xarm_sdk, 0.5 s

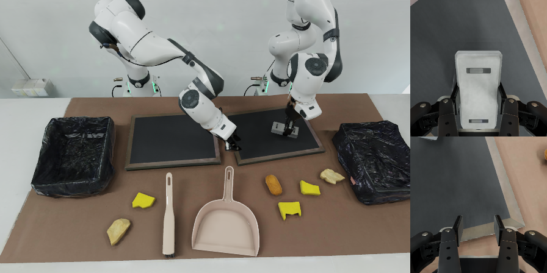R 516 98 64, -5 56 -83, 99 -7 -11, 44. L 448 316 73, -3 0 -100, 93 -36 -3, 49. Camera 1092 -55 889, -60 1 -80, 2 100 0
right.set_servo_cartesian([515.7, 98.2, 64.3, -172.6, -33.7, 82.1])
right.set_gripper_position(429)
left.set_servo_cartesian([447.5, 316.1, 73.0, -178.1, 0.6, 69.2])
left.set_gripper_position(473)

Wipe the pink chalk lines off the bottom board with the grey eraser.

right.set_servo_cartesian([495.3, 89.4, 79.7, -167.4, -26.5, 62.7])
right.set_gripper_position(427)
left.set_servo_cartesian([397.1, 402.6, 75.9, -180.1, 0.1, 53.9])
left.set_gripper_position(84)
